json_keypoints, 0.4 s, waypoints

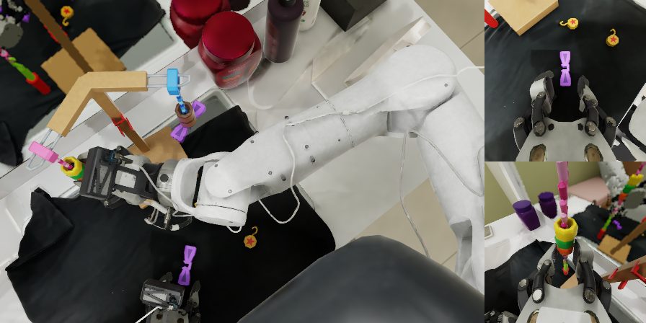R 483 114 241, 70 68 -21, 70 -72 0, 30. L 249 114 36, 53 -60 -61, -75 -66 0, 43. Camera 211 -7 980, 17 -13 -98, -61 -79 0
{"right": {"points": [398.5, 32.8, 266.2, 465.5, 132.4, 241.5, 500.2, 96.5, 241.5]}, "left": {"points": [185.6, 185.8, 108.5, 225.1, 93.3, 35.8, 272.6, 135.2, 35.9]}}

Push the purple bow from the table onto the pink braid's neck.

{"right": {"points": [398.3, 32.9, 266.0, 475.8, 121.7, 241.3, 489.7, 107.3, 241.3]}, "left": {"points": [185.4, 186.2, 91.6, 241.6, 108.5, 18.8, 256.5, 121.8, 18.8]}}
